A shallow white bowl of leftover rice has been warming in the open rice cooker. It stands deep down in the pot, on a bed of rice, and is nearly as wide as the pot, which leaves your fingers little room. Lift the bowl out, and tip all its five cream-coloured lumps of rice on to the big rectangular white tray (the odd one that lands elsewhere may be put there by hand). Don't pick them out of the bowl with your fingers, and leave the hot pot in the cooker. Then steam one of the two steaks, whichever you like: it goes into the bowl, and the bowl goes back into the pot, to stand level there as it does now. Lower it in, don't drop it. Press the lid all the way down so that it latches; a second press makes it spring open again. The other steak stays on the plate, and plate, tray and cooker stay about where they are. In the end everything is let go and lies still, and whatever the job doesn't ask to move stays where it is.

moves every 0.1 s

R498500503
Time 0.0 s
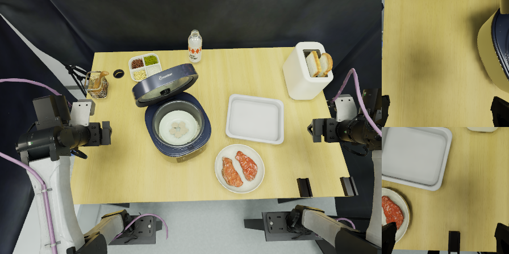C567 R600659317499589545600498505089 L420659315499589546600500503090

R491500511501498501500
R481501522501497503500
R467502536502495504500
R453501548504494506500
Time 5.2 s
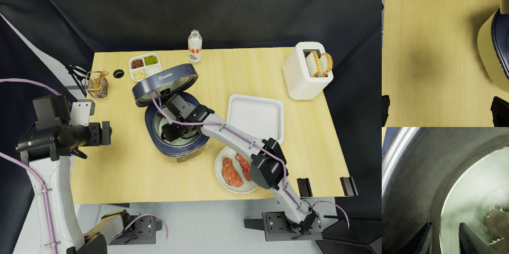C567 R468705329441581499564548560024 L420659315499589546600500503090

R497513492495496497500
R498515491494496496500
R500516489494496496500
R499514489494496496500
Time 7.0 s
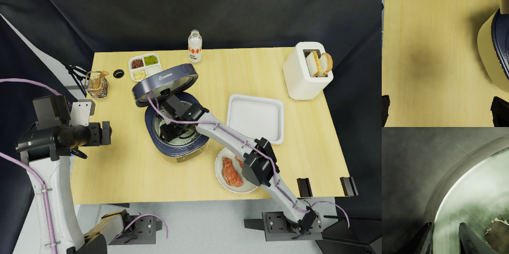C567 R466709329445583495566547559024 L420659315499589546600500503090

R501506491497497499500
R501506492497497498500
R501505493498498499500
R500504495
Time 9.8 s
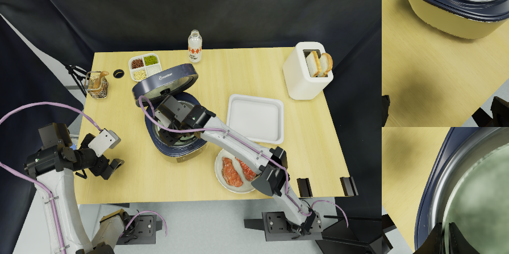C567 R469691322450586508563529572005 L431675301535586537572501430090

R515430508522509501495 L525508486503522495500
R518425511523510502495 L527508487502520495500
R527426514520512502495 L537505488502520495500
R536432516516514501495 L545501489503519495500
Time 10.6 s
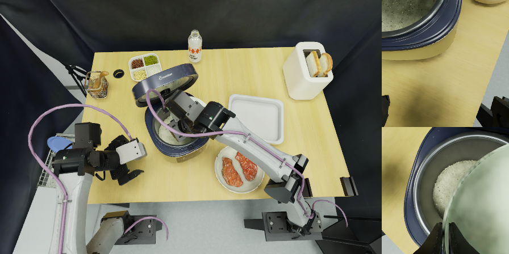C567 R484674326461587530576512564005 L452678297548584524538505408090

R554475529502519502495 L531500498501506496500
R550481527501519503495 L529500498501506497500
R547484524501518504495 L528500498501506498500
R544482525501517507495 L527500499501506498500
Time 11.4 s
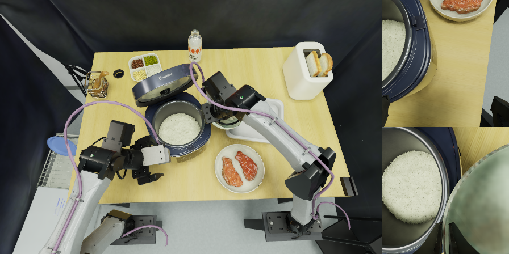C567 R512680341471591529592519533005 L470678296554583516518507402090

R531480527503515517495 L527500503501506499500
R531480528504516518495 L531499503502507499500
R531481528504516520495 L536497504503509499500
R530480528505516522495 L541495505504511499495
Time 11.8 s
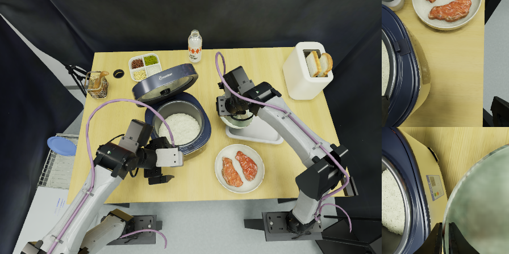C567 R524685348466589529594531516005 L481680295554583509505507400089

R530480530505516523495 L543495506504511499495
R528478531506516525495 L542496506504511498500
R526477531507515527495 L542497505504511498500
R526476530507515528495 L542499506504511498500
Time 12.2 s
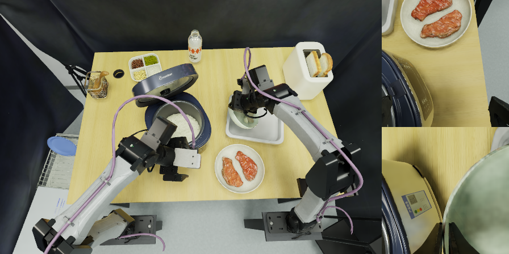C567 R535690355455584531588548496005 L494680295555584503490510401085

R525474530508515529495 L543501507504512498500
R522472530509514530495 L543505508503512498500
R521471530509513530495 L542508508503513499500
R520469529510512530495 L541510509503514498500
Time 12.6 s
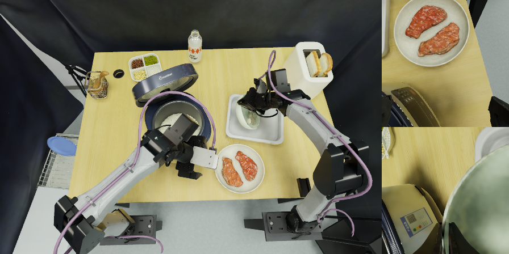C567 R545694361443573537572566479005 L507684297554584496477510403085

R520468529511512530495 L541512509504515498500
R520470528510512530495 L540513509503515498500
R520470528510511530495 L540514508503515498500
R519465522513508530495 L540515508502516497495
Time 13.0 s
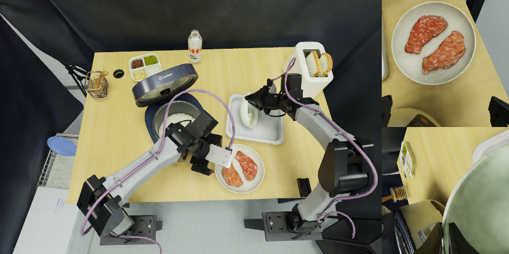C567 R552695366434560545552580470005 L517689300552585491465512407085

R518465515515505531495 L539516507501516497495
R518467508517502531495 L539517507500517497500
R518464504519500531495 L539518505500517497500
R519460503521498530495 L537519504499517498500
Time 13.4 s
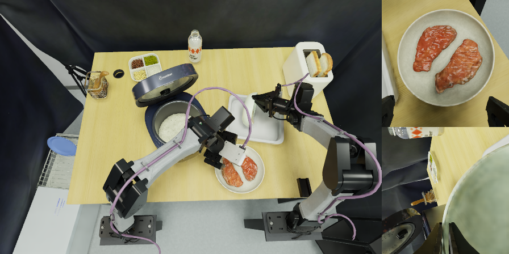C567 R559695368424535555521593470005 L531696305550585486450515415081

R520460502522498529495 L534520502498518499500
R513462502520497521495 L521514499497513499500
R512462499519497518495 L516515499496513499500
R512461497519497517495 L512514498495512500500
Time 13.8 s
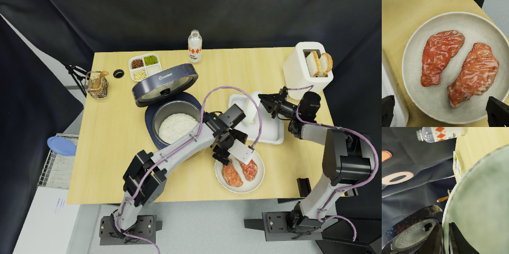C567 R564694368420514558500597476005 L538701308548586482441516421081

R513464495519498516495 L517514501495513499500
R512471495515499512495 L510514497494510500500
R509471496513500507495 L504514495494509501500
R505470497512500503495 L502511496494508500500
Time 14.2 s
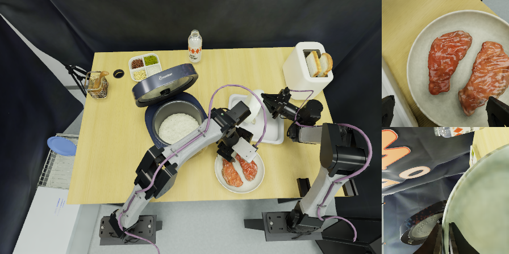C567 R566691368418498557486597483005 L543705311546586477433517428081

R504475498511500501495 L504508498494507499500
R505480499509501500495 L504510498494507499500
R505483500508501500495 L502511497494506500500
R505484500507502500495 L501511497494506500500
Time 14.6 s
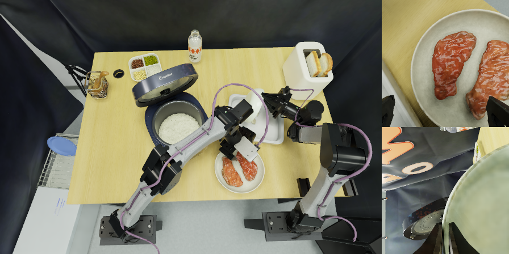C567 R566689367417496555485598485005 L546706312546585475429518432081

R506485501507502500495 L500510498494505500500
R506485501506502499495 L500509499493505500500
R506486501506502499495 L498508498493503501500
R506486501506502499495 L497507496493502501500
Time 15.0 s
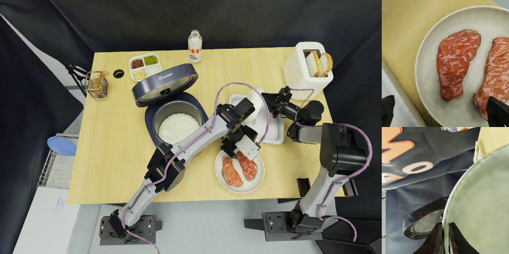C567 R566689367417496555485598485005 L547708313546585473427519435081

R506486501506502499495 L495506493493501501500
R506486502506503499495 L496504493494501501500
R506486502506503499495 L497504494494501500500
R506486502506503499495 L497504494494501500500
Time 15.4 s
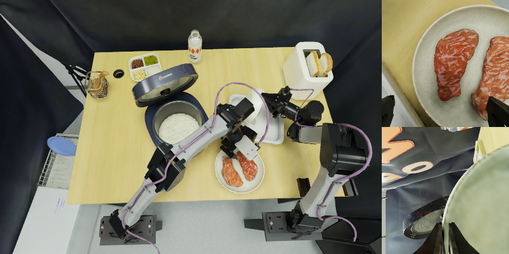C567 R566689367417496555485598485005 L547708313545585472426518435081

R506486502506503499495 L497504494494501500500
R507486502506503499495 L497504494494501500500
R506486502506503499495 L497504494494500500500
R505486502506502500495 L497505496495500501500
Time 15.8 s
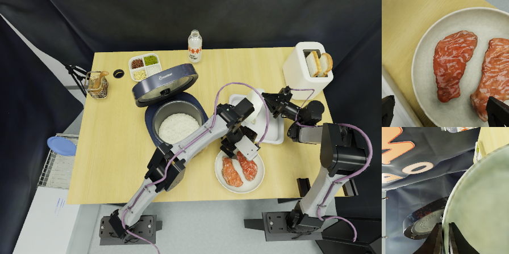C567 R566689367417496555485598486005 L547708313545584471426518435081

R504486501506502500495 L497505496495500501500
R504486501506502500495 L497505497495500501500
R504487501505502500495 L498505497496500501500
R504488502505502500495 L498505498496500500500
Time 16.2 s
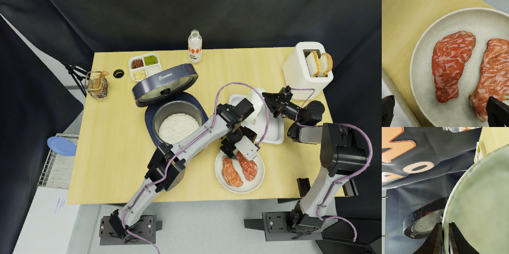C567 R566688367417495555485598487005 L547708312545584471426517435081

R504488502505502500495 L498504498496500500500
R504488502504502500495 L498504498496500500500
R504489502504502500495 L498505498496500500500
R504489502504502500495 L498504498496500500500
R504489502504502500495 L498504498496500500500
R504489502504502500495 L498505497496500501500
R504489502504502500495 L498505497496500501500
R503489501504502500495 L498505497496500501500
R503490501504502500495 L499504498496500500500
R501491501503501500495 L499504498497500500500
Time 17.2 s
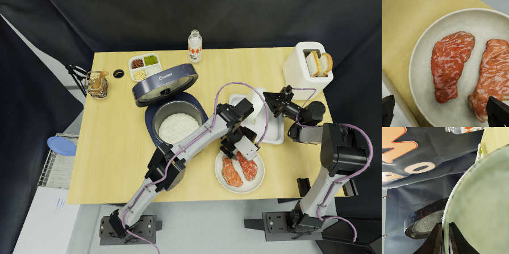C567 R567687367417494556485598489005 L547708312545584470426516435081

R501492501 L499504498
R501492501 L499502499
R501493501 L499503498
R501493501 L498503498
R501492501 L498503498
R501492501 L498503498
R501493501 L498503498
R501493501 L498503498
R501492501 L498503498
R501492501 L498503498
R500493501 L504512494496501501500
R500493501 L509522491495501501500
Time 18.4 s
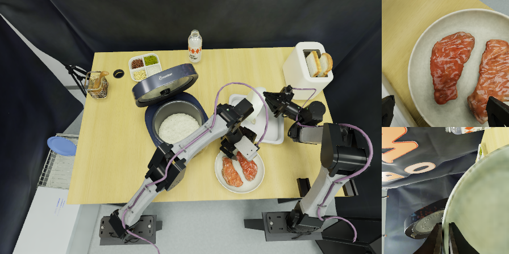C567 R567687367418494556485598489005 L547709312545584469426515435081

R500492501 L515530488494502501500
R500492501 L518533487494502500500
R500493501 L521530486495503499500
R500492501 L521525487495502498500
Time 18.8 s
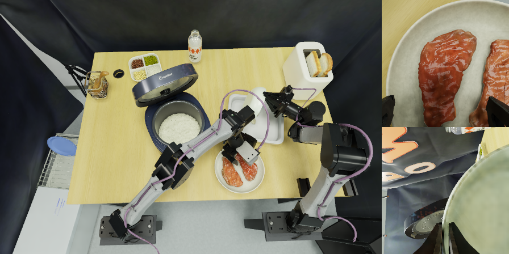C567 R567687367418494556485598489005 L550721309541583463423510436081

R500492501 L517515491497501497500
R500493501 L512513495497500498500
R500493501 L508512497
R500493501 L506514497497499500500
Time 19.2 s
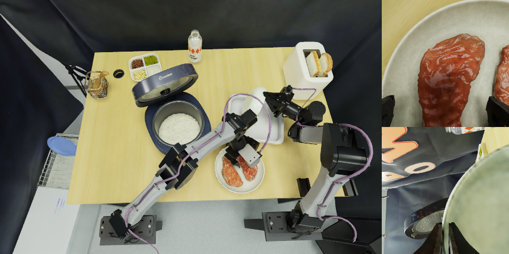C567 R567687367418494556485598489005 L553725308542582461423510437081

R500493501 L505512497
R500492501 L504512496497499501500
R500493501 L505509497
R500493500 L505508497
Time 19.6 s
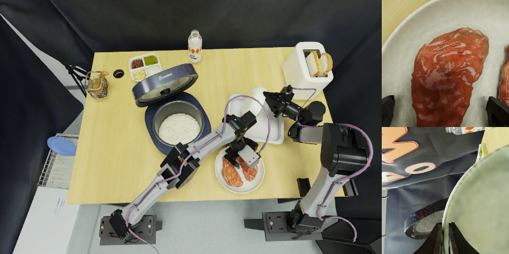C567 R567687367418494556485598489005 L553729308541582460423508437081

R500493500 L505508497
R500493500 L504510497498499500500
R500494500 L503511496497499501500
R500494500 L502511495497499502500
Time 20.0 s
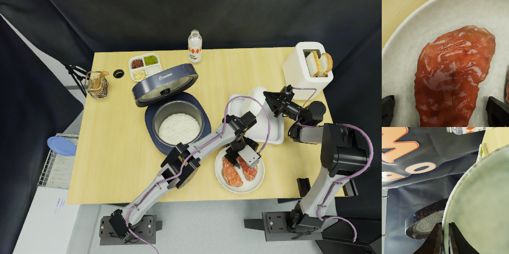C567 R567686367418493556485598490005 L553730308542582461423509437081

R500495501 L502508495497499502500
R500496501 L502504496
R500497501 L501503496
R500497501 L501503496
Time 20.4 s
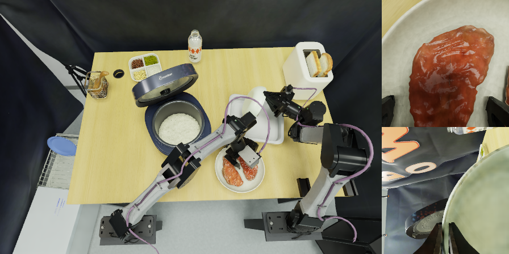C567 R567686367418493556485598490005 L554731308542581460423509437081

R500497501 L501503496
R500497501 L501504496
R500497501 L501503496
R500497501 L501503496
R500497500 L501504496
R500497500 L501503496
R500498500 L501503496
L501504496
L501503496
L501503496
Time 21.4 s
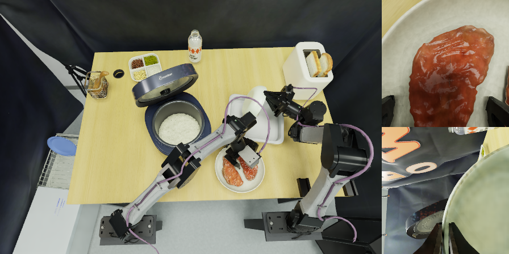C567 R567685367418493556485598491005 L554731308542581460423509437081

L501503495498499501460
L502503494498499501460
L502503494498499501460
L501504494498499501460
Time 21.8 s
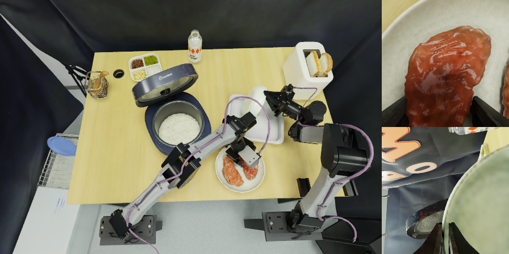C567 R567685367418493556485598491005 L553731308542581460423508437053

R492490503498500493495 L501504494498499501460
R484480505496500487495 L501503494498500501460
R481479499500497483495 L500489494499500500490
R477490490504493482495 L498476494
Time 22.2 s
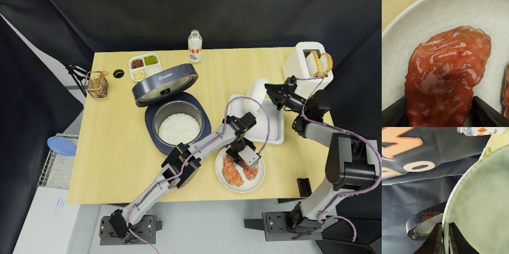C567 R564673368417498556496600498005 L553731308542581459423508437053

R479516481504489482495 L496463494501499499490
R481532476503486483495 L493451494501498498490
R480528471506483483495 L486443493501494497490
R477517466510481483495 L482439495502490497490
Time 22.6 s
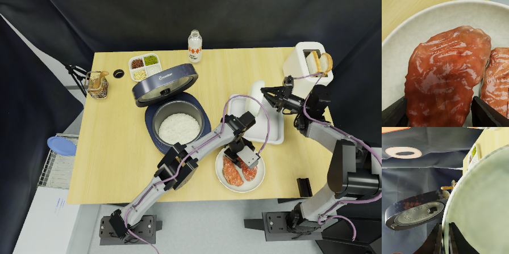C567 R561677363414509551513599505005 L550724305541581459424506435053

R476510463513479483495 L480443495502487497490
R476507462515478484495 L482447500503485496490
R477507463515478484495 L481452503503483496490
R477509461514478485495 L479456504503483496490
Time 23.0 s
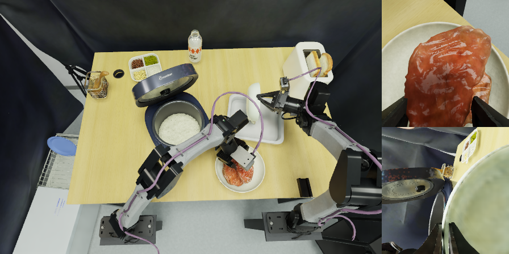C567 R556676356410517540529592525005 L541711301546581463432505427053

R476510460513477486495 L479456504503483497490
R477509458513477486495 L479455504503483497490
R477508457512477487495 L478455504503483497490
R478507455512477487495 L476456502503483497490
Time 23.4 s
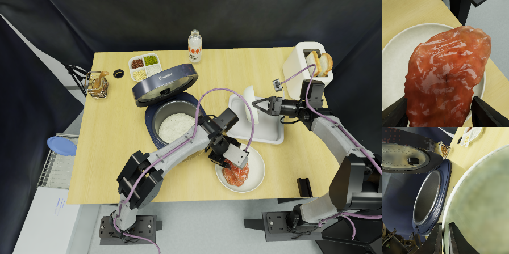C567 R551677348408528527538581545005 L534701300552580470444506417053

R479506456512478487495 L475457502503483497490
R480506457512479487495 L475458502503483498490
R481506457512479487495 L475459502503482498490
R481505457512479487495 L474460502502482498490
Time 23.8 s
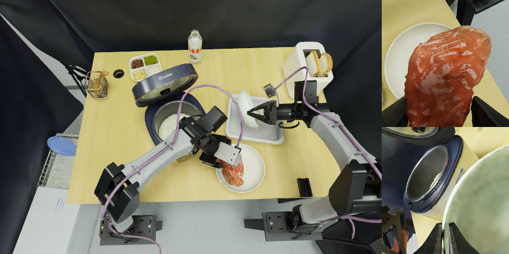C567 R546677339409539517540565565005 L526690299556580479457507410053

R482504458512480487495 L472461502502482498490
R483503459512480487495 L471462503501483498490
R483502460511480487495 L468464503501483499490
R483502461511481487495 L467466503500483500490
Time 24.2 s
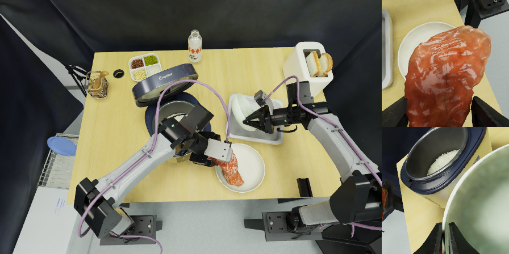C567 R542677330414551509536546581005 L517679300561579489471508405053

R484503461511481487495 L466468502500484500490
R485504461510481487495 L466468501500484499490
R485505462510481487495 L465469501500484499490
R486505462510481486495 L465469501500484499490
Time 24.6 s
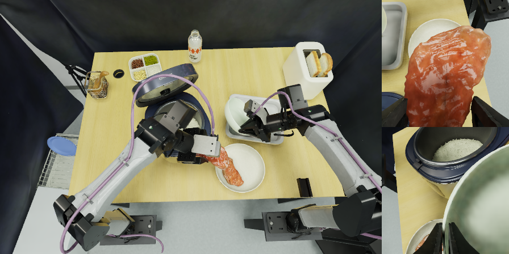C567 R537676321422562505527526593005 L507669301563578497485508401053

R486505462510481486495 L465469501500484499490
R487504463510482486495 L466468501500484499490
R487505464510482486495 L466465502501485498490
R488506465510482485495 L467462502502485497490
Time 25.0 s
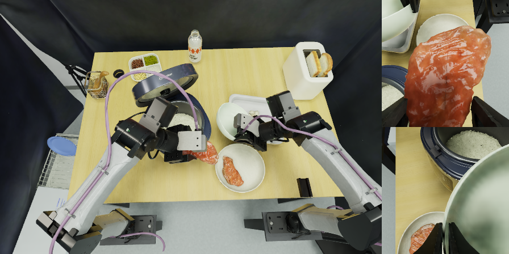C567 R532676312430572504513506599005 L497662301563577504500506400053

R488506465510482485495 L474465502502485498490
R489507466511483484495 L481469501501486499490
R490507467511483484495 L496481501501490501490
R490508468511483484495 L506492503502492503490
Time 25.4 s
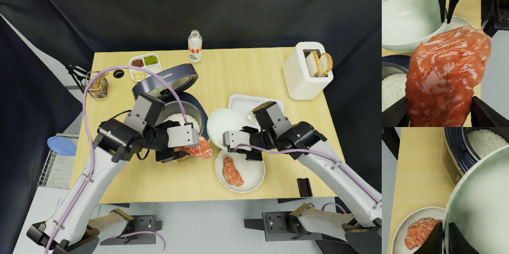C567 R527675304440580506495489599005 L493655302563577511511505401052

R491510469511483483495 L513501504502494505460
R491512469511483482495 L519504506502496505460
R492512471510485482495 L519503510503495504460
R495512475509487484495 L516500512504495503490
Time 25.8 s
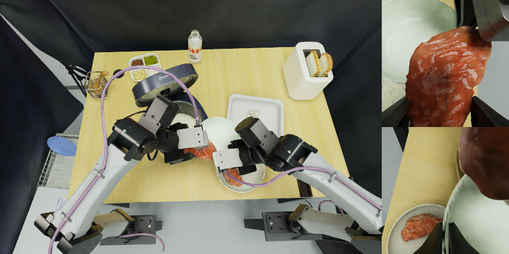C567 R522676295450586510477475594005 L498660301557582508511502401052

R498511480507489486495 L514496511506495501490
R502510487503493489495 L510492511506496500490
R502509488502493490495 L507491510506496499490
R501509488502494490495 L505490510506496498490
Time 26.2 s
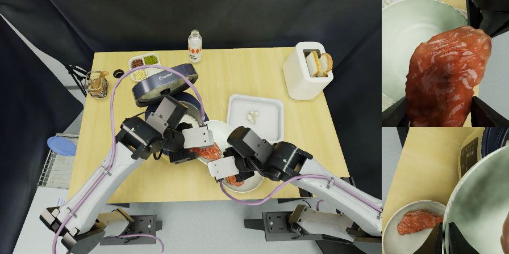C567 R521677292456588515469469590005 L500661301555583509512502401052

R500510485501493490495 L504490509506497498490
R499512484500493490495 L504490508506498497490
R500513486500493490495 L504490508506498497490
R500513486500493490495 L504490507506498497490
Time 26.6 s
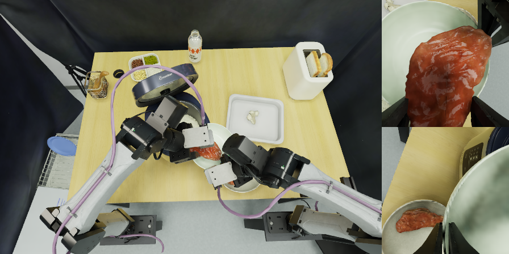C567 R519676289458589518463466586005 L500661302555583509513503401052

R501513488499494490495 L504490507505498497490
R502513491498495491495 L503490507505498498490
R503514493497497492495 L503490507505498498490
R503515493496497493495 L503490507505498498490
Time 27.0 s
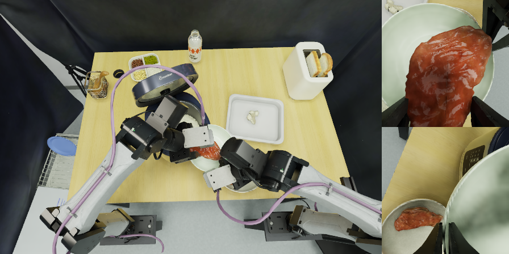C567 R519676288459589519461464585005 L500660302555583509513503401052

R503515492495497493495 L503491507505498498490
R503515492495497493495 L503491506505498498490
R503515492495497493495 L503492506505498498490
R503515492495497493495 L503492505504498498490
